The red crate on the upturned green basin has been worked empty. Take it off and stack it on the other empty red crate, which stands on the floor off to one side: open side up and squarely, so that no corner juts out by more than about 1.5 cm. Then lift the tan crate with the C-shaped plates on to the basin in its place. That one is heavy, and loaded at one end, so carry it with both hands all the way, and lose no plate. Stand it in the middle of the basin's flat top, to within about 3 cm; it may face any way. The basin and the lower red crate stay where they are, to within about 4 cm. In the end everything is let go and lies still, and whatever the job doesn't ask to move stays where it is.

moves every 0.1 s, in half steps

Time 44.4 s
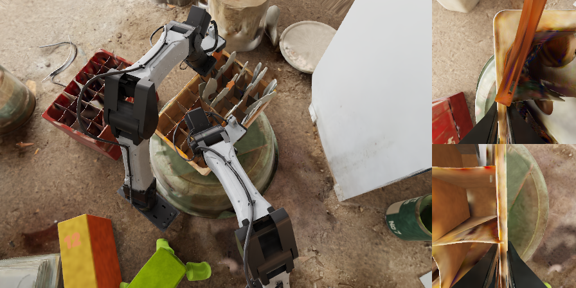C568 R502689322525592529575501434011 L487676393521592532575506434009

R483558463474500515490 L496638472464502507491
R485554469478500514490 L495622474468500506491
R488542477486500511490 L495596482477500505491
R490530485491500508490 L497572488484500501491
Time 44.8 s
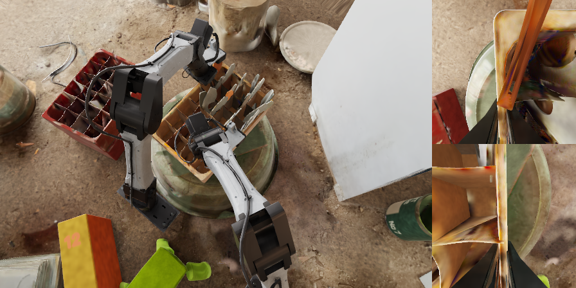C568 R501696319523595522575498433011 L487689390519595523574501433009

R492528488493500507490 L498562489487500501491
R492528488491500508490 L497566488485500503491
R490532488491498508490 L495570489485500503491
R490532488491498508490 L495568489485500503491
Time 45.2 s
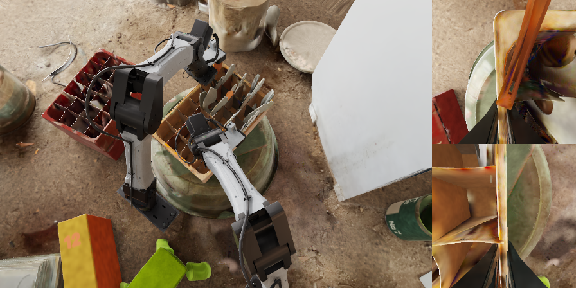C568 R501697319523595522574498433011 L487689391519595524574501433009

R491532487491500508490 L494568487485500503491
R491532487491500508490 L494566487485500503491
R491532487491500508490 L496566486485500503491
R491532487491500508490 L496566486485500503491
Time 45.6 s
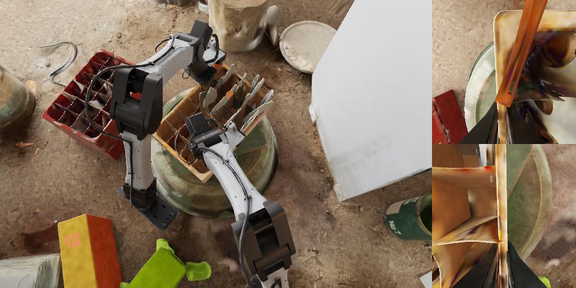C568 R501697319523595523575498433010 L487690391520595524574501433009

R491530487491498508490 L496564486485500503491
R493530485491498508490 L496562486483500504491
R492530484490500507491 L495556484484500505491
R493530481490500507491 L495548482486500504491
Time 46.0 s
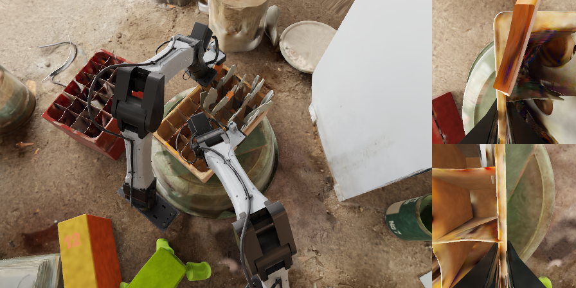C568 R501697320521595523574500433010 L487692392521595523574500433009

R491526482489498505491 L493540481486498504491
R491526482491498504491 L491536482487498506491
R491526482491498504491 L491536482487498506491
R491524482491498504491 L491532482489498505491
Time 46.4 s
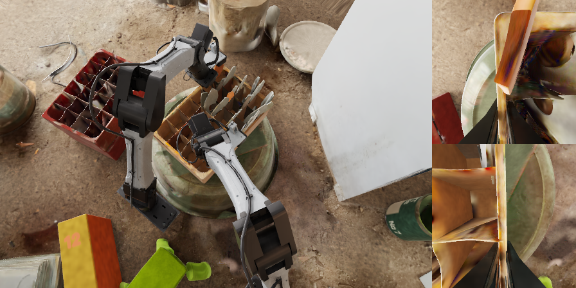C568 R501698320520595522574500433010 L488694391521595522574500433009

R491522482492498503491 L489528483489498505491
R489522483492498503491 L489526483489498505491
R489522483491498501491 L489526483489498505491
R489522483492498503491 L489526483489498505491
R490522485492498503491 L489526483489498505491
R492522484492498503491 L490526485489498505491
R491522482491498501491 L490526485491498504491
R492522484491498501491 L490526485491498504491
R490522485492498503491 L489526483489498505491
R490522485492498503491 L489526483489498505491
R490520485492498503491 L491522487491498504491
R490520485491498501491 L491520487492498503491
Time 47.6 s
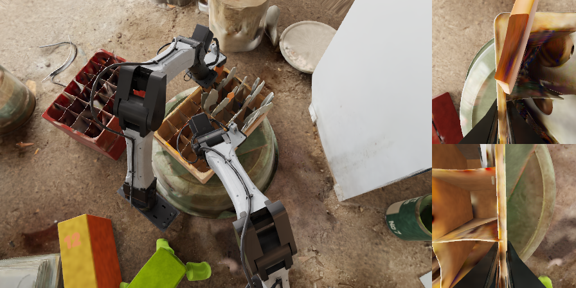C568 R501698320520596522574500433010 L488695391521595522574499433009

R490518485491498501491 L491518487492498503491
R490518485492498503491 L491520487492498503491
R491520487492498503491 L490520485491498504491
R491518487492498503491 L490520485491498504491
R490518485492498503491 L491520487492498503491
R491518487492498503491 L491520487492498503491
R491518487492498503491 L491520487492498503491
R491518487492498503491 L490520485491498504491
R491518487492498503491 L490520485491498504491
R491518487491498501491 L491518487492498503491
R491518487492498503540 L491518487492498503535
R491518487492498503540 L491518487492498503535
R482510495497498507529 L489518490494496506523
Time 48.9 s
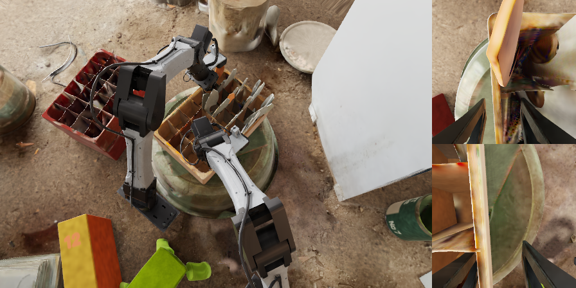C568 R505702317527595517573492432049 L488695390524595518573495431043

R463490505504496517500 L483518496498494511500
R464488507504496517500 L482518498498494511500
R461488506502496518500 L483518499498494511500
R463488505502496518500 L486516500499496510500
